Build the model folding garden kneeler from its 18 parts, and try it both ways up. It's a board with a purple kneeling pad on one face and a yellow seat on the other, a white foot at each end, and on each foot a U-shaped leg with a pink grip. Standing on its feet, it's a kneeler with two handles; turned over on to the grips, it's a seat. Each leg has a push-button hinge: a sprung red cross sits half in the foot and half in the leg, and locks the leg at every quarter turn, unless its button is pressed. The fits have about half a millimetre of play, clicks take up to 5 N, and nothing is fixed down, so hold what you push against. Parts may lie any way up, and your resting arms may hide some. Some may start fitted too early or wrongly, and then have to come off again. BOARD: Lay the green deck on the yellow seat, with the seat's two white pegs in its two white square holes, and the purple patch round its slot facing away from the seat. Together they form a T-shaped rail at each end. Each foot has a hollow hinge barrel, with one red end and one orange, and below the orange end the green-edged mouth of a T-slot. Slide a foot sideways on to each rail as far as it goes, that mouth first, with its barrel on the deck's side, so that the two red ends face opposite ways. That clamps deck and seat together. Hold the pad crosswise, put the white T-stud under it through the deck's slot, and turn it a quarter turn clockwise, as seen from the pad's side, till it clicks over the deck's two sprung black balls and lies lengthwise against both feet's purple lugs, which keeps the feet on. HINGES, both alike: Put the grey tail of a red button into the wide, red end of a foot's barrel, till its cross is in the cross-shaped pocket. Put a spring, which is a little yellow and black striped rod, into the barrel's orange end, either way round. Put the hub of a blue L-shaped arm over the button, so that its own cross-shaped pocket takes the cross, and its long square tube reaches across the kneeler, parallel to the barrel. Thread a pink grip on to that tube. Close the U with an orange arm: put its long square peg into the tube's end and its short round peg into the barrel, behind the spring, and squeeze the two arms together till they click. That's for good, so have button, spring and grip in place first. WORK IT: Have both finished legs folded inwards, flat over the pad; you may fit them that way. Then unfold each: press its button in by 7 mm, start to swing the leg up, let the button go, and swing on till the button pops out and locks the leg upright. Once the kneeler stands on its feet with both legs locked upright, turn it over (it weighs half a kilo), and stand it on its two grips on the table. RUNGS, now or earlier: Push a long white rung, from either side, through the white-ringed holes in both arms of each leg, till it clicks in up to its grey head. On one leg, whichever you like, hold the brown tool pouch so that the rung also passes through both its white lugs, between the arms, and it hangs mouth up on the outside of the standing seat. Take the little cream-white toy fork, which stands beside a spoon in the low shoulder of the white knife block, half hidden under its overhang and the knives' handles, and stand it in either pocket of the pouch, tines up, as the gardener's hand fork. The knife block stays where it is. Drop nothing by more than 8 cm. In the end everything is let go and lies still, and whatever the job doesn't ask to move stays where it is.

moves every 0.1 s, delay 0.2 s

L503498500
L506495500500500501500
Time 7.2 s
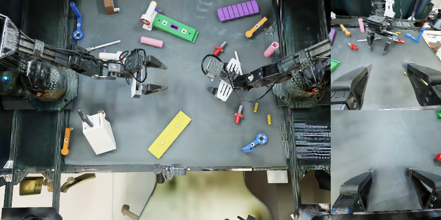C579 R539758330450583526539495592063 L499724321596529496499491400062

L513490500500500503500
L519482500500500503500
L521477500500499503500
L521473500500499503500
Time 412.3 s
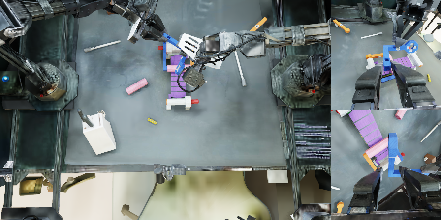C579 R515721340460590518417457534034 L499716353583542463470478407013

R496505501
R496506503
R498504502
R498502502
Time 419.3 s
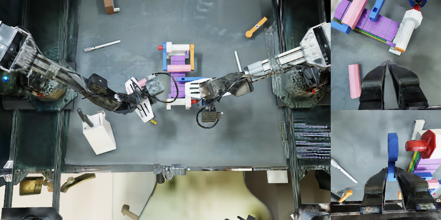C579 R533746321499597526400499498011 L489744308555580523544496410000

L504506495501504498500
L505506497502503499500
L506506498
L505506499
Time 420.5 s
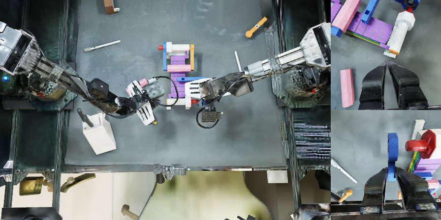C579 R533746321499597526400499498011 L492746306560577522541494409000

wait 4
R500500499 L501500500
R499500500 L502500500
R497499499 L505499500
R496498498499499500490 L506499500
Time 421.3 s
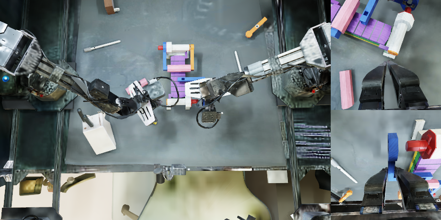C579 R533747321499597526400500497011 L493746306560577522541494409000

R495497498 L506499500
R493496498 L504500501
R491496498 L504499502499500501500
R491496498 L503500502
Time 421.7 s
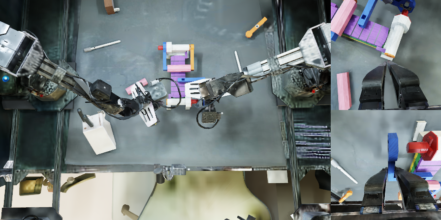C579 R534747320500597526400500497011 L494746304560577521540494409000

R491496498 L502500503
R492496499 L501500503
R493496499 L501500503
R494496499 L501500503
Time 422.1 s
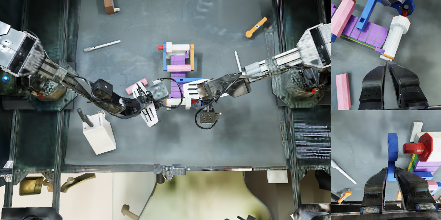C579 R532747320500597526400500497011 L495746304560578520540493409000

R495496500 L501499503
R495496500
R495496500
R496497500
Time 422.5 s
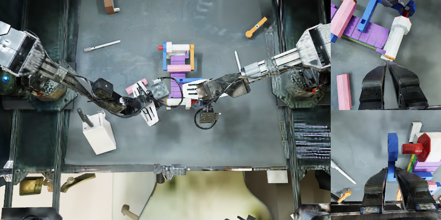C579 R532747320500597526400500497011 L495746305559578521540493409000

R498499501
hold
hold
hold
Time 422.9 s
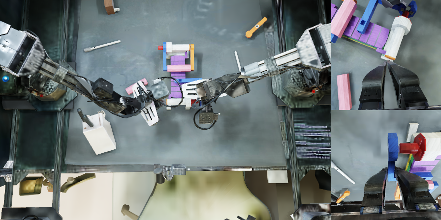C579 R531746319499597525400500496011 L495746305559578521540493409000

R500500500
R499500500
R497500500
R496499501500501500490
R496500501
R496499501500502500490
R496500501
R495500501
